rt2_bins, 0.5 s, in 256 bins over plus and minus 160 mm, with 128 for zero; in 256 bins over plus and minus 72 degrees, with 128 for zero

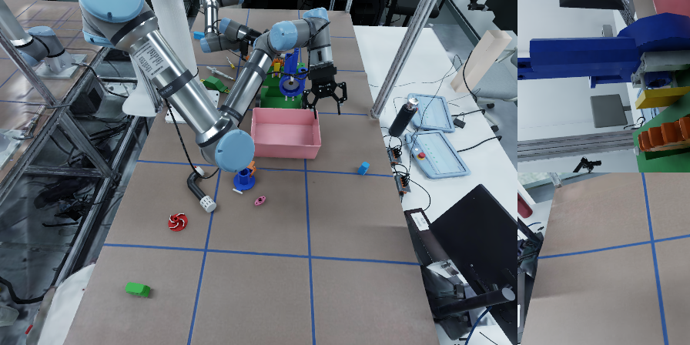R 620 -426 366, 24 -54 -81, -96 0 -29, 75. L 454 106 289, 91 -39 -15, -11 12 -99, 44. Camera 420 -1132 1012, -3 57 -82, 100 5 0

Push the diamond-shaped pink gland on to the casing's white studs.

0 81 109 34 134 135 145 39 128 128 128 128 128 128 125
